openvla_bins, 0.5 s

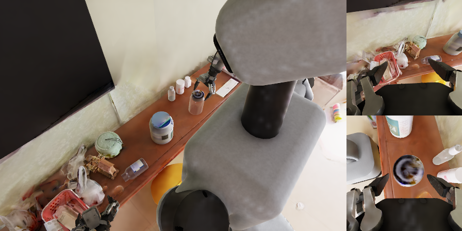R 152 -117 1152, -41 73 55, -57 -67 47, 100. L -278 314 694, -46 -19 87, 82 -46 33, 100. Camera 995, 0 -58 -81

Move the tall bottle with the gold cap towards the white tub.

118 150 148 127 128 130 245 128 128 128 128 128 128 255
